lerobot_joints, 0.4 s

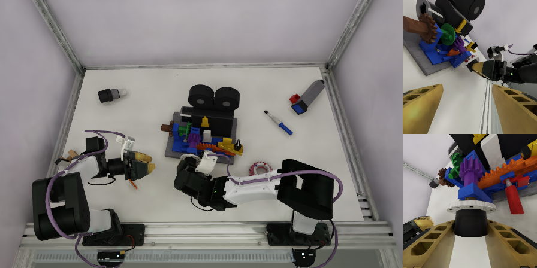R joints 74 99 49 4 41 81, 216 54 86, 77 32 -55, -11 -79 -61, 42. L joints 12 78 28 -31 77 35, 216 185 116, 23 -94 -23, -64 -33 70, 80. Camera -159 -4 966, 49 2 -87, 0 -100 -2
{"right_j1.pos": 73.7, "right_j2.pos": 99.4, "right_j3.pos": 49.1, "right_j4.pos": 4.0, "right_j5.pos": 41.2, "right_j6.pos": 80.8, "right_grip.pos": 45, "left_j1.pos": 11.7, "left_j2.pos": 77.8, "left_j3.pos": 28.3, "left_j4.pos": -31.0, "left_j5.pos": 76.9, "left_j6.pos": 35.3, "left_grip.pos": 86}

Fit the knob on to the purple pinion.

{"right_j1.pos": 71.2, "right_j2.pos": 100.2, "right_j3.pos": 49.7, "right_j4.pos": 5.4, "right_j5.pos": 39.9, "right_j6.pos": 78.6, "right_grip.pos": 0, "left_j1.pos": 11.7, "left_j2.pos": 77.8, "left_j3.pos": 28.3, "left_j4.pos": -31.0, "left_j5.pos": 76.9, "left_j6.pos": 35.3, "left_grip.pos": 86}
